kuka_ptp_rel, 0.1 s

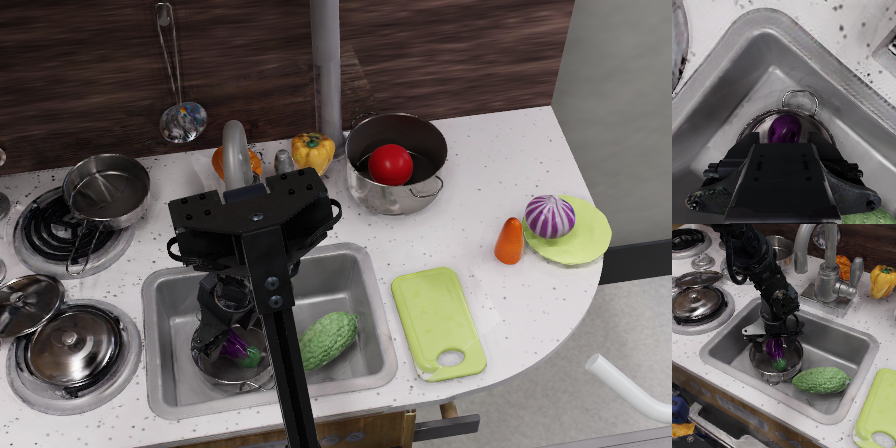R joints 8 21 38 34 19 -65, 293 63 39, 19 18 -97, 66 -75 -1, 41. Camera -288 33 920, 62 -9 -78, -15 -99 0

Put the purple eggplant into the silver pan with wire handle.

PTP_REL {A1 0.04, A2 0.65, A3 -0.02, A4 1.16, A5 -0.56, A6 -1.13}
GRIP(40.9)
